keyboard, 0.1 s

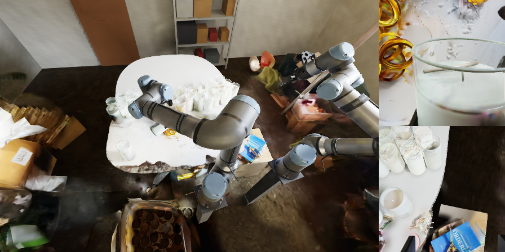R 585 590 786, -17 87 46, 95 2 32, 88. L -162 778 618, 20 97 -14, 46 -22 -86, 79. Camera 1023, 0 79 61, 100 0 0

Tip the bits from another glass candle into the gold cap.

L> f1 x40
